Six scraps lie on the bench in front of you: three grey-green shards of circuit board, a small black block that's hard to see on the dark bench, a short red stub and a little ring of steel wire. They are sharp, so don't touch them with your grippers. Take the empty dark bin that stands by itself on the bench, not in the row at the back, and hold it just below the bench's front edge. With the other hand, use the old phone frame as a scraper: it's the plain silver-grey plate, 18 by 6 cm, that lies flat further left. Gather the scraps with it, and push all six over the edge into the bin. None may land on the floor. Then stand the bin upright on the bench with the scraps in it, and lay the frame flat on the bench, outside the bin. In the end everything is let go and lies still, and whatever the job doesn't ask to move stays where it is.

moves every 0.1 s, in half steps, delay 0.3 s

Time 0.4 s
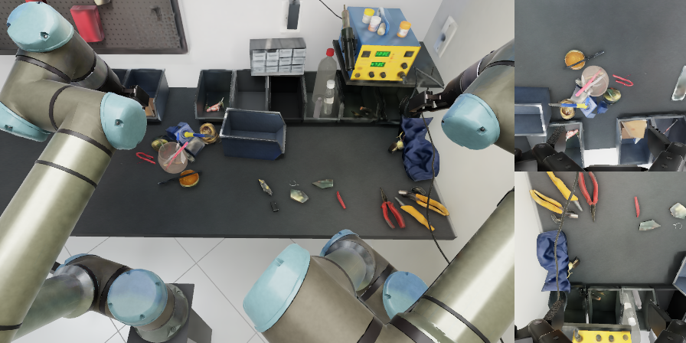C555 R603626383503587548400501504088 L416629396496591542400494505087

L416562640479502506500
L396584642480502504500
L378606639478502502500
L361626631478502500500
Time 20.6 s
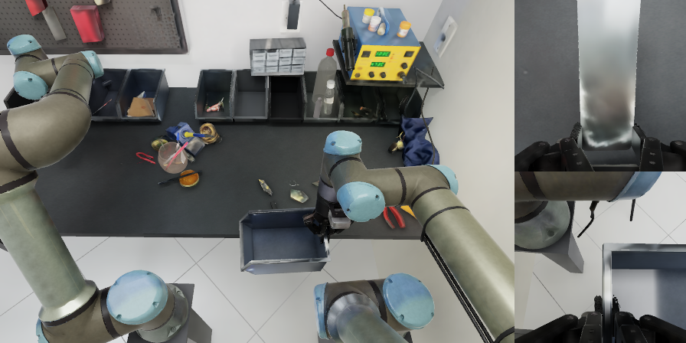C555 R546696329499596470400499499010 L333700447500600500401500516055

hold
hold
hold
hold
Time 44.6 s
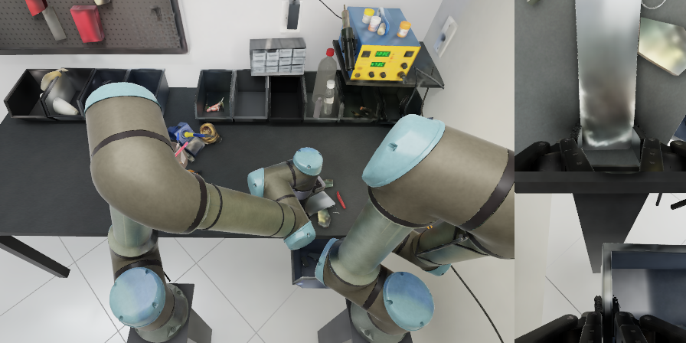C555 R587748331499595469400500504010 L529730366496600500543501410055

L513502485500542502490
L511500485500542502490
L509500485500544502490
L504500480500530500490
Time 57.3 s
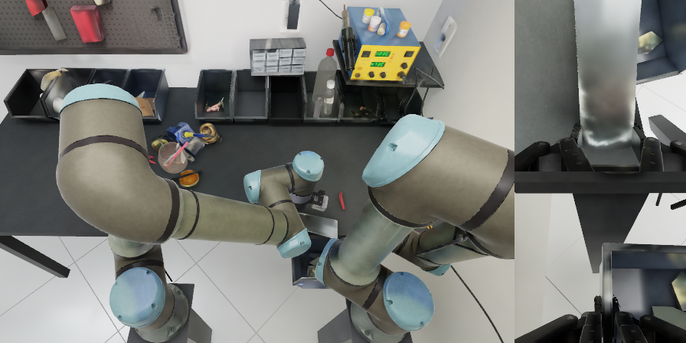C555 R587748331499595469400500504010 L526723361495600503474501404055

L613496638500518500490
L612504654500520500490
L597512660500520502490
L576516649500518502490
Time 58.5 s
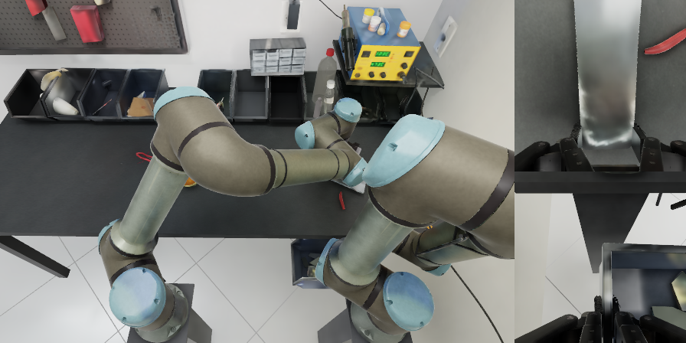C555 R587748331499595469400500504010 L560724411496600504454502411055

L500504498
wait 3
L500512500
L500524500
L500532500
L500534500
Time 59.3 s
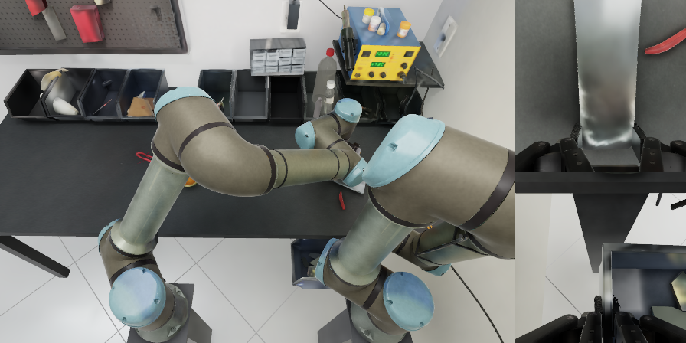C555 R587748331499595469400500504010 L560724411496600504454502411055

L493522489
L486510479
L480500470
L500500500
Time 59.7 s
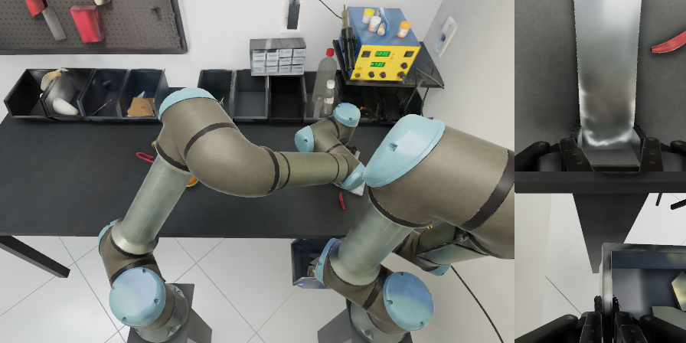C555 R587748331499595469400500504010 L560730411496600504454502411055

L500500500
L511502515
L494502498
hold
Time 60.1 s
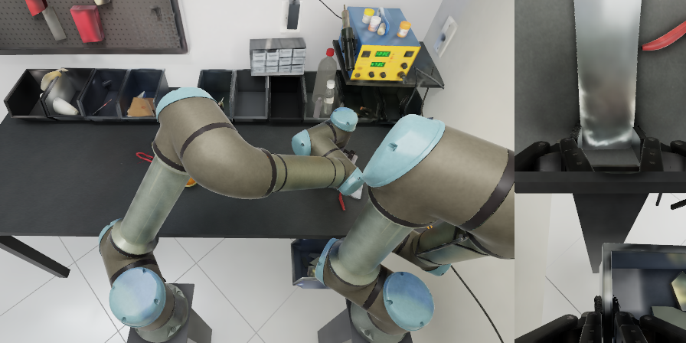C555 R587748331499595469400500504010 L560730410496600504454502411055

hold
L494496496
L493494493500500504490
L487494485
L486494479
L482494472
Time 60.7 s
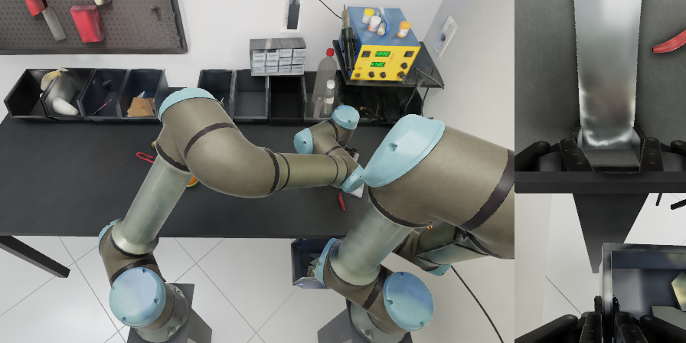C555 R587748331499595469400500504010 L559730410495600504454501411055

L482494472
L490496481
L490496481
L488496479
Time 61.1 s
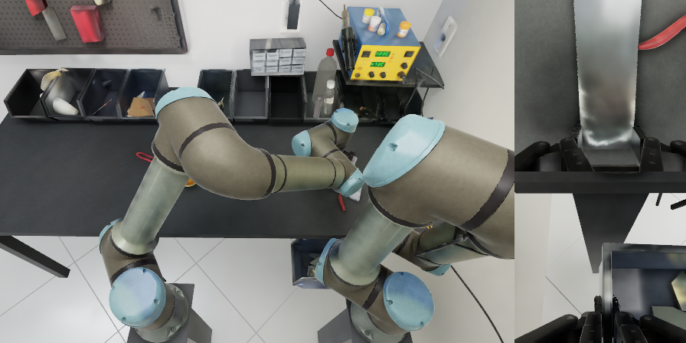C555 R587748331499595469400500504010 L556730405494600504454501411055

L482496472
L484496473
L484496473
L490494481
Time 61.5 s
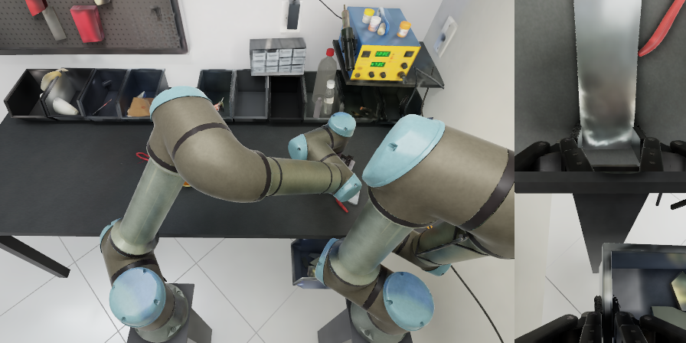C555 R587748331499595469400500504010 L553730401494600504454501411055

L490494481
L488496479
L482496472
L482496472
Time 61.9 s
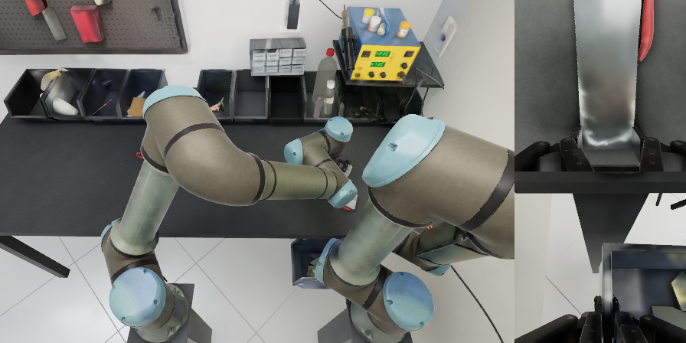C555 R587748331499595469400500504010 L551730398494600504454501411055

L484496473
L490496481
L490496481
L488496479502498498490
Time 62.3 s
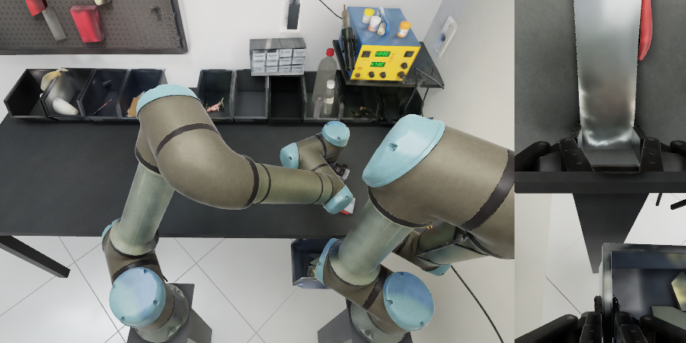C555 R587748331499595469400500504010 L548730393494600504454501411055

L482496470502496498490
L482496472500494500490
L482496472
L490498481
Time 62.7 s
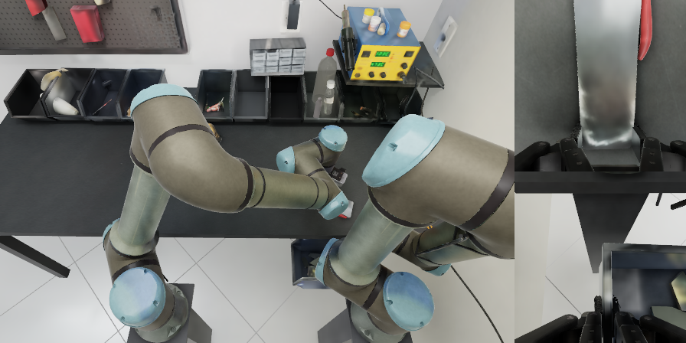C555 R587748331499595469400500504010 L545730389494600505455502411054

L488496481500498498490
L488496479502494498490
L482496470502492498490
L484498471500494500490
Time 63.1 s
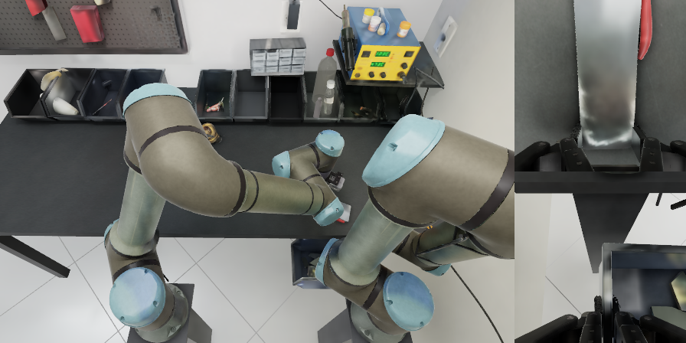C555 R587748331499595469400500504010 L543730385494600504457501410054

L482496472500494500490
L490496481
L490496481
L490498479500496500490
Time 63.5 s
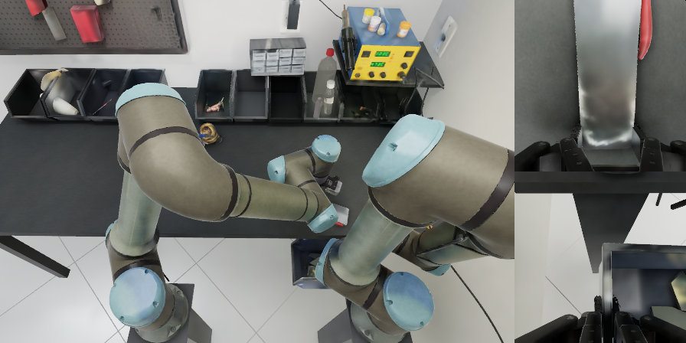C555 R587748331499595469400500504010 L539730380494600504461501408054

L484498471500494500490
L484496471500492498490
L484496471500494498490
L490496479
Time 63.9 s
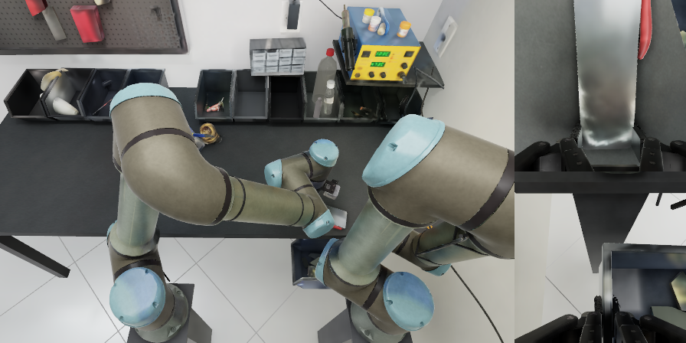C555 R587748331499595469400500504010 L537730376493600504464501407054

L492498479500496500490
L490498477500496500490
L486498469500494500490
L486496469500494500490
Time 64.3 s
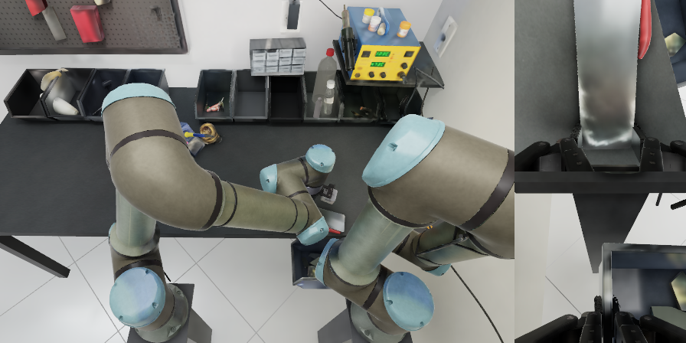C555 R587748331499595469400500504010 L535729372494600504467501406054

L486496469500494500490
L492498481
L492498479
L492498479
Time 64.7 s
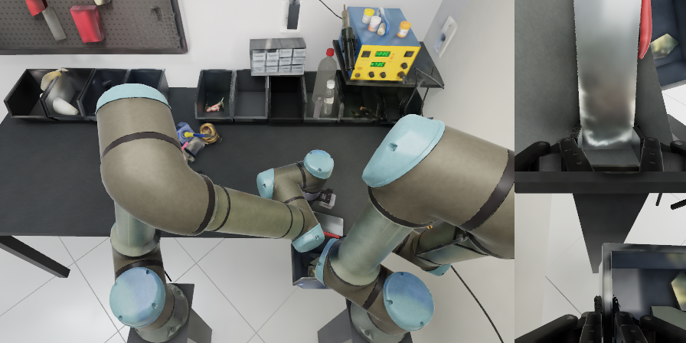C555 R587748331499595469400500504010 L532729366493600503471501404054

L488498473
L490498475
L492498477
L494496479
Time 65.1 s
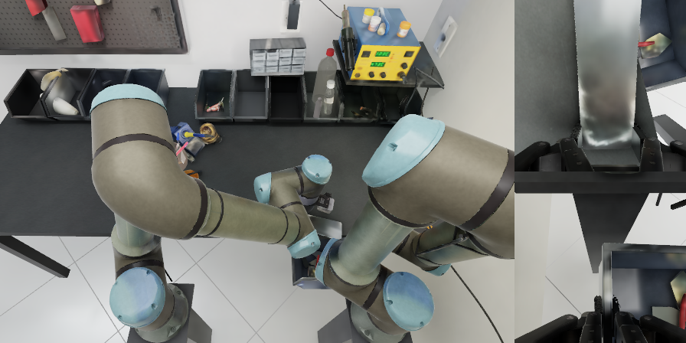C555 R587748331499595469400500504010 L531729363493600503471501404054

L493498483
L497498488
L498498494
hold
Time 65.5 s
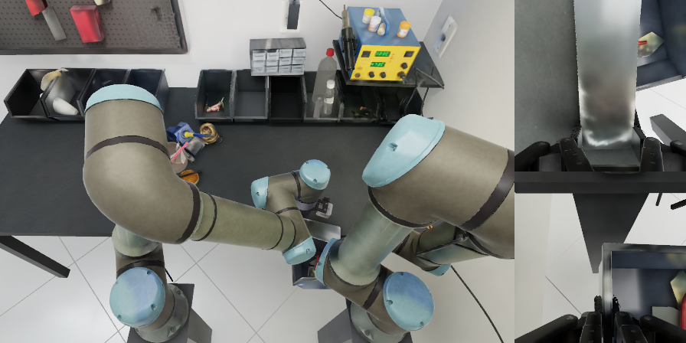C555 R587748331499595469400500504010 L529729359493600503471501404054

L500486504
L499476510
L501468516
L501468516
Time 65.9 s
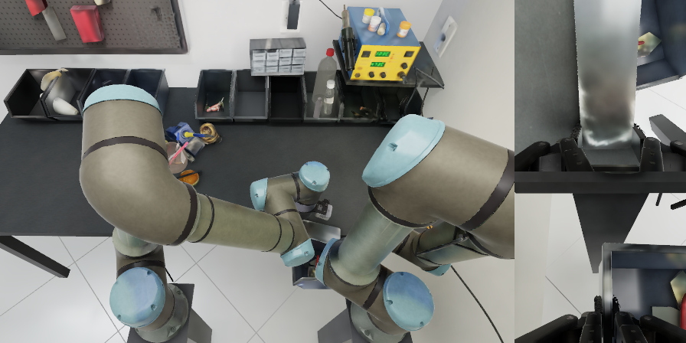C555 R587748331499595469400500504010 L529729358493600503471501404054

L501472514
L501482508
L502492504
L500496502
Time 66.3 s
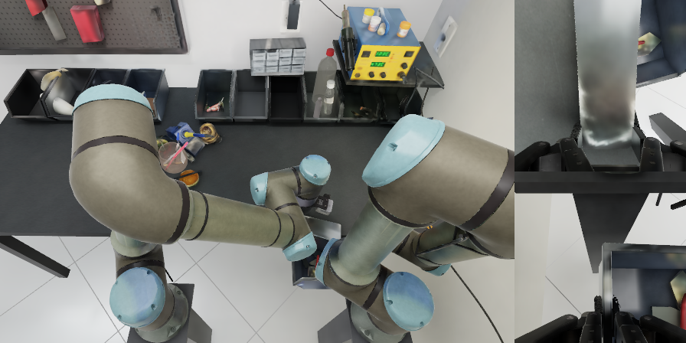C555 R587748331499595469400500504010 L529724360493600503471501404054

L500496502
hold
hold
hold
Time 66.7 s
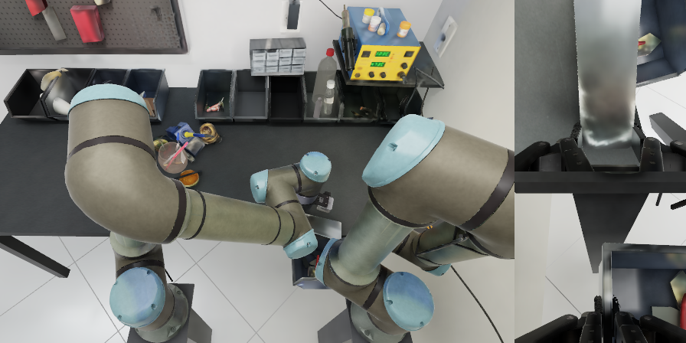C555 R587748331499595469400500504010 L529723361493600503471501404054

L481498510500496500490
L429494534500492500490
L354490562500488500490
L285488573500484498490
L242492563500478498490
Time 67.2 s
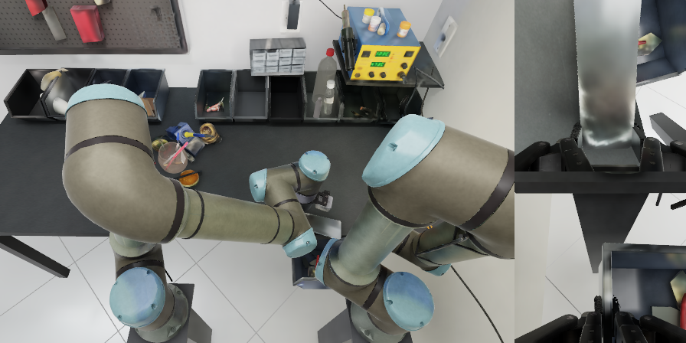C555 R587748331499595469400500504010 L525722363493600503473501404054

L224500534500476500490
L233508502500476500490
L263516475500480500490
L316518463500484500490
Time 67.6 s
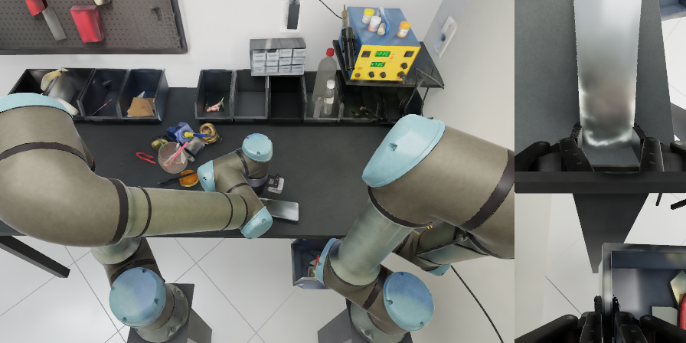C555 R587748331499595469400500504010 L488721374494600502483501401054

L386514469500490500490
L451506484
L488502495
hold
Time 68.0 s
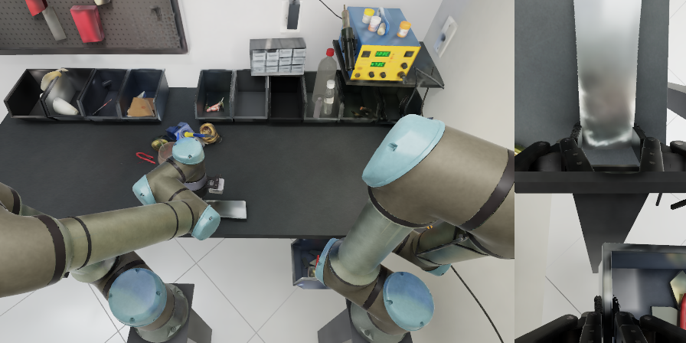C555 R587748331499595469400500504010 L445723369493600502496501400054

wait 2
R488500497 L500506498
R476500494 L500510500
R467500491 L500514500
R469500491 L500514500
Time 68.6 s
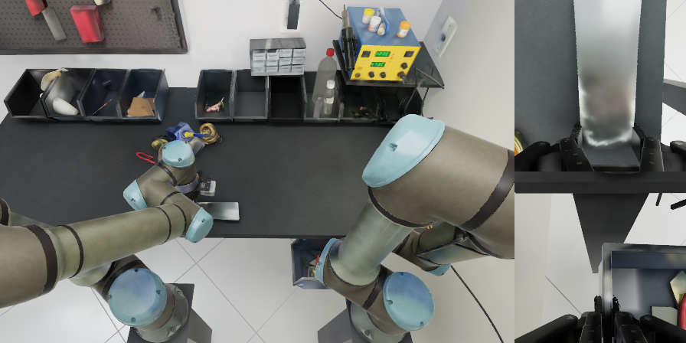C555 R587748331499595469400500504010 L444724369493600502497501400054

R469500491 L498516498
R469498491 L500516498
R474498494 L500512498
R476500494 L500508500
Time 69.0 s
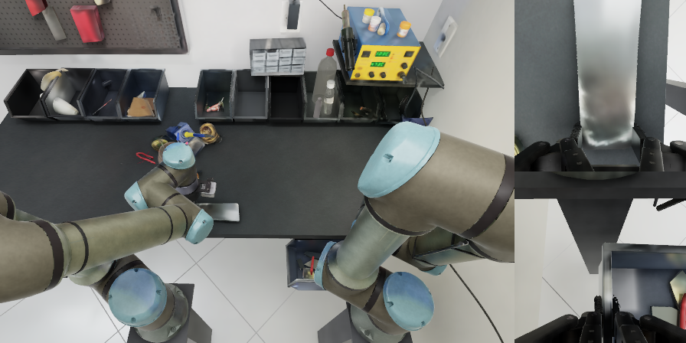C555 R581748330499595469400500504010 L444726369494600502497502400054

R475500492 L500506500
R469500491 L500506500
R467498491 L500506500
R467500491 L498508500
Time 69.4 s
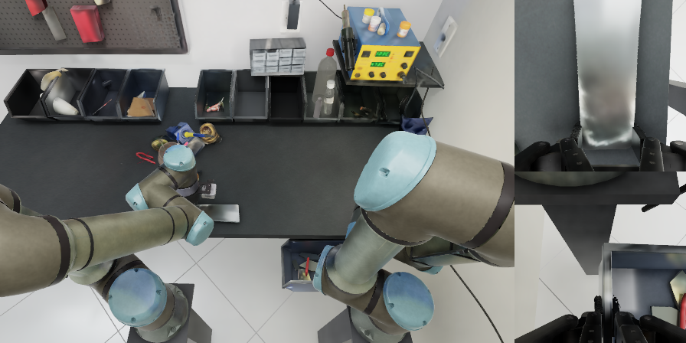C555 R576748329499595469400500504010 L444728369493600502497502400054

R467500491 L498508498
R476500494 L498506498
R476500494
R474500494
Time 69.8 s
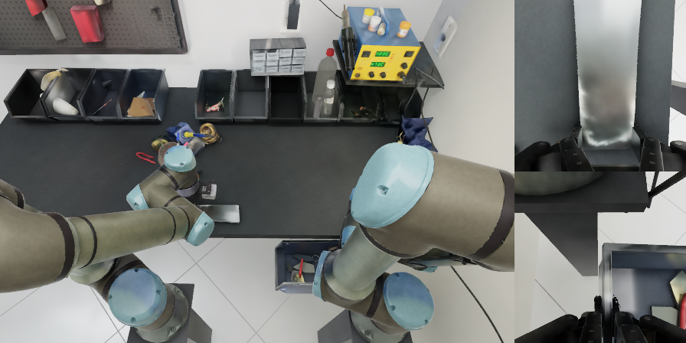C555 R570748327499595469400500504010 L444729369493600502497501400054

R469500491
R469498491
R468498493
R468498493
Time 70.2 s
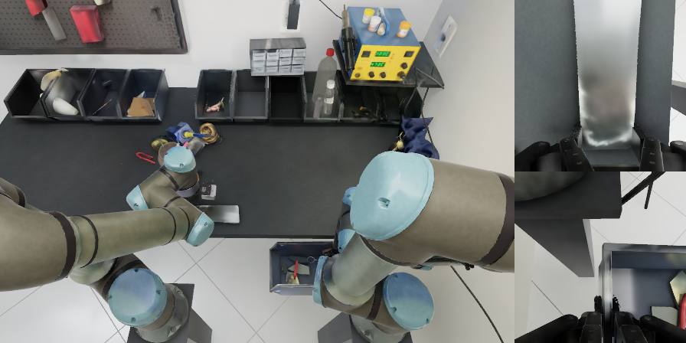C555 R565748326499595469400500504010 L444729369493600502497501400054

R476500496
R478492496 L500500500500500500526
R478486498 L500500500500500500526
R478482498 L500500500500500500526
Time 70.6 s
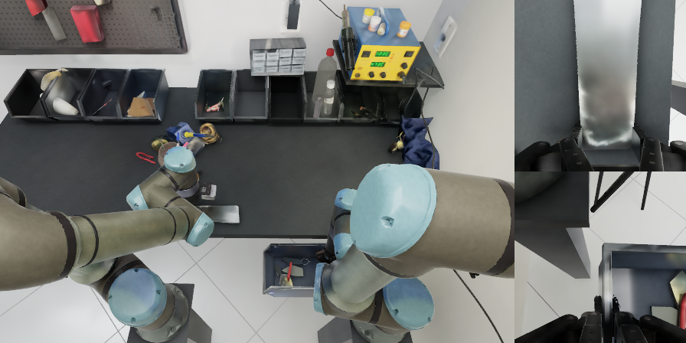C555 R561748324499595469400500504010 L444729369493600502497501400054

R484478499 L500490500500500500518
R488472501500500502490 L500482500500500500506
R490468503 L502472502
R490468503 L502472502
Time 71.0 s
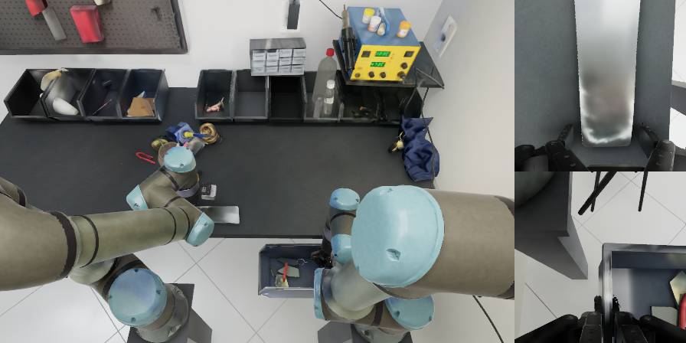C555 R556745323499595468400500504010 L444729369493600501497501400080

R490468503 L502472502
R490468503500500502490 L502472502
R490468501 L502472502
R492474501 L502476502
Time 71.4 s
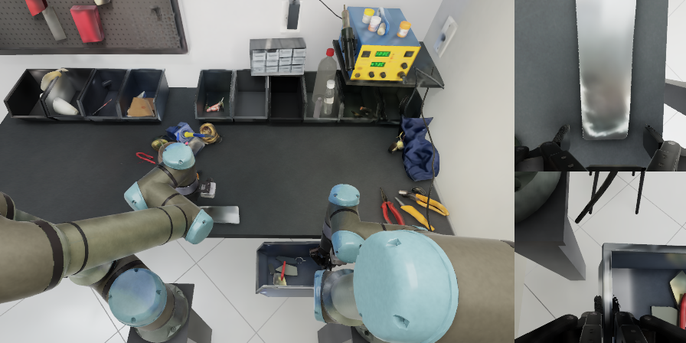C555 R555740323498595468400499504010 L444725369493600501497501400080

R492474503 L502476502
R492474503502500502490 L502474502
R490468503 L502468502
R490468501 L502468502
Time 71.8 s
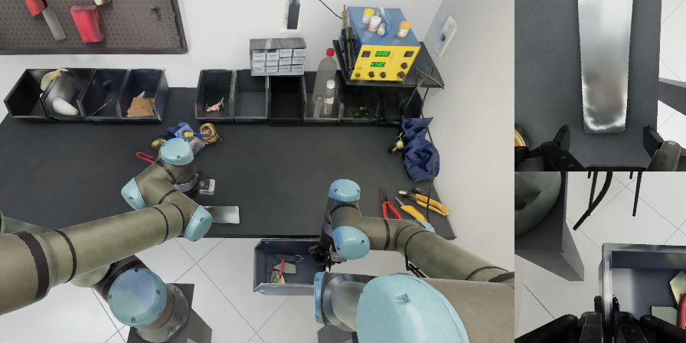C555 R553734323497595468400498504010 L444720369493600501497501400080

R490468501500500502490 L502468502
R490468501 L502468502
R490468503 L502468502
R492474503 L502474502
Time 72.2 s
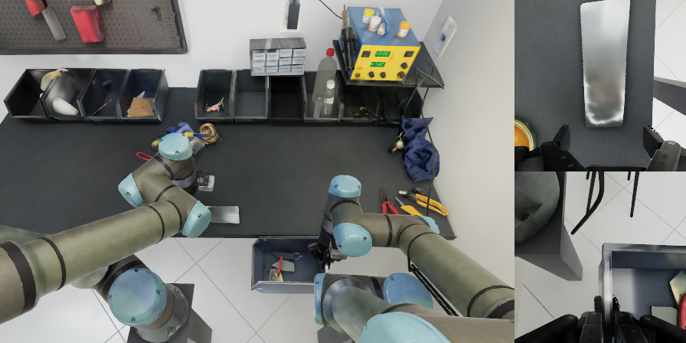C555 R551729323496595468400497504010 L444715369493600501497501400080

R492474501500500502490 L500484502
R492472501 L500494500
R490468503
R490468503500500502490
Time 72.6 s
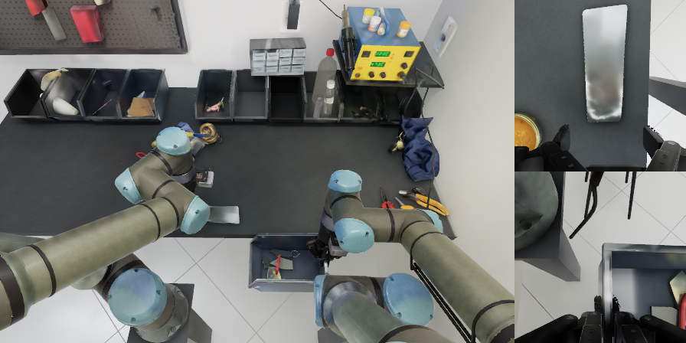C555 R550724323495595468400496504010 L444711369493600501497501400080

R490468501
R490468501
R490468501500500502490
R492474503
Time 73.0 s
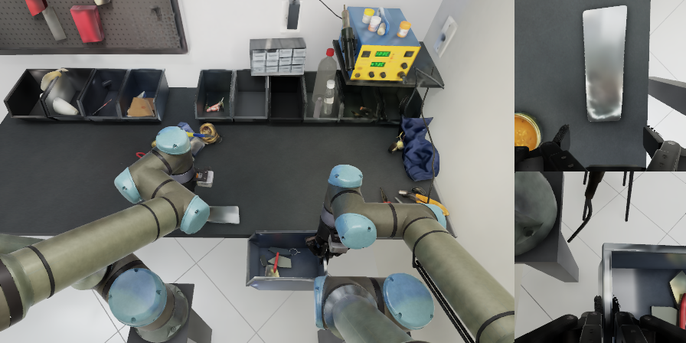C555 R548718324494594467400495504010 L444711369493600501497501400080

R492474501
R492472501
R490466501502500502490
R490468503
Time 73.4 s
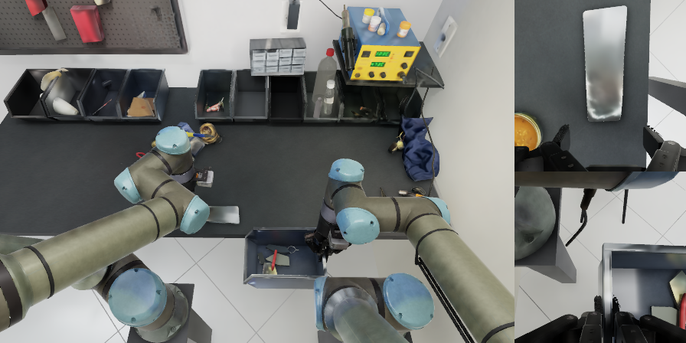C555 R547713324493594467400494504010 L444711369493600502497501400080

R488468501
R488468501500500502490
R490466501
R492474503
